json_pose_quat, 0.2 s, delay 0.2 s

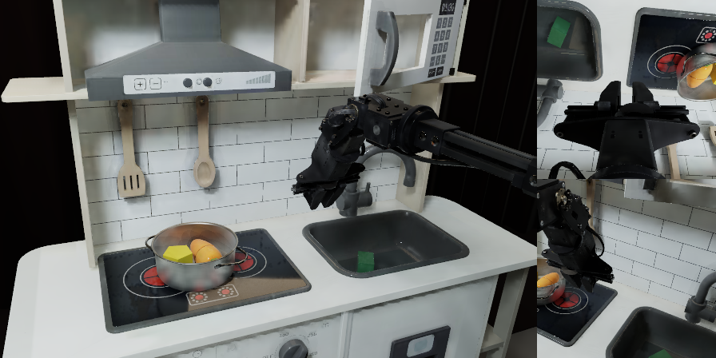R 300 21 131, 52 0 -86, -3 100 -2, 15. Camera -194 333 385, 84 -40 -37, -42 -91 3
{"arm": {"position": [0.300, 0.021, 0.131], "rotation": [0.268, -0.018, 0.963, -0.007], "gripper": 0.015}}

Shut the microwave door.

{"arm": {"position": [0.276, -0.025, 0.150], "rotation": [0.322, -0.001, 0.947, -0.011], "gripper": 0.009}}
